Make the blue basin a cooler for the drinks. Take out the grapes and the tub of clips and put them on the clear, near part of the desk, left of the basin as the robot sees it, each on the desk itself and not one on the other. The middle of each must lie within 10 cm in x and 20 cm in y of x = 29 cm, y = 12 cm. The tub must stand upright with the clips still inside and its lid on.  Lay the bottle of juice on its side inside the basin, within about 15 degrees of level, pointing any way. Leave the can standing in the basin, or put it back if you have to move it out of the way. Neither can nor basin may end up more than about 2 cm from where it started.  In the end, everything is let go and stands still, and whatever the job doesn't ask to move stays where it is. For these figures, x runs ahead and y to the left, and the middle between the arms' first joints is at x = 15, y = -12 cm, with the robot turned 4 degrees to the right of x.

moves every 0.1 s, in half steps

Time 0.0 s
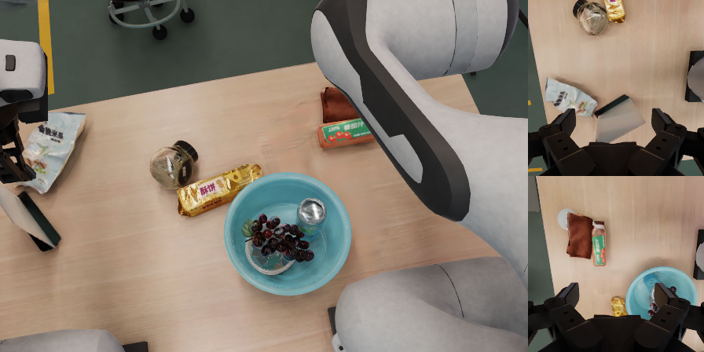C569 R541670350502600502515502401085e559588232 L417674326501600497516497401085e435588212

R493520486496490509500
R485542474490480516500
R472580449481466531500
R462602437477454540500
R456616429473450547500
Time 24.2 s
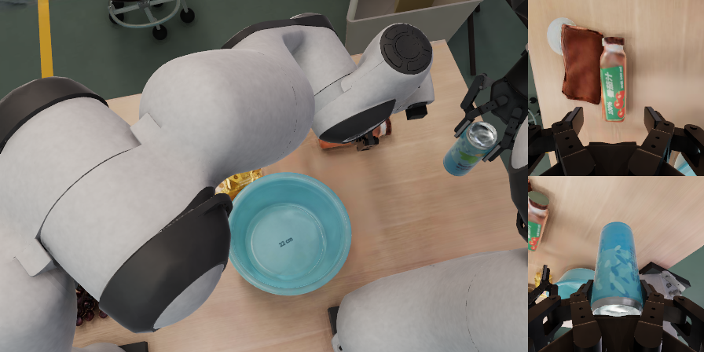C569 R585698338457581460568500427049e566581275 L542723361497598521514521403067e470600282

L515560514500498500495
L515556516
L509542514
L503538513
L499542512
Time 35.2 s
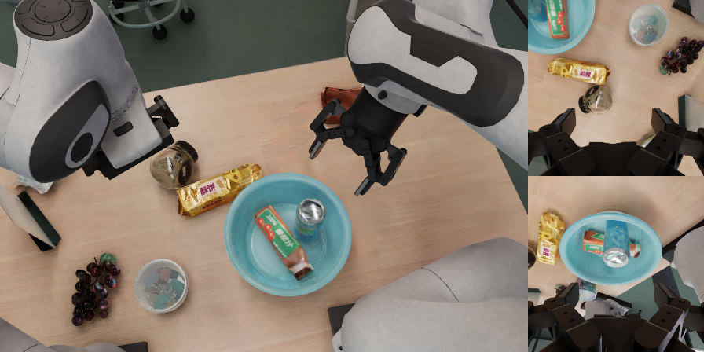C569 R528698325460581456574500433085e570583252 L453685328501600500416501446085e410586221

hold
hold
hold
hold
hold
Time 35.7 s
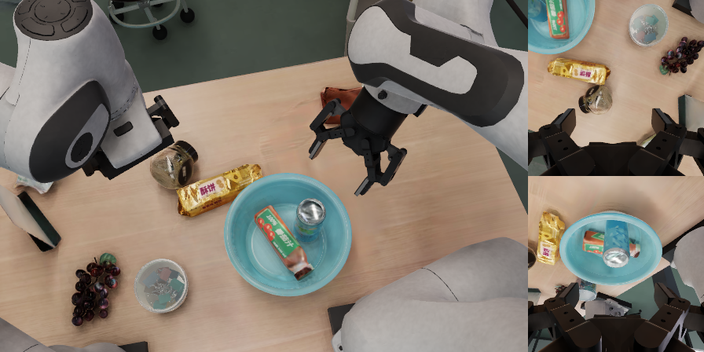C569 R528698325460581456574500433085e570583252 L453685328501600500416501446085e410586221

done
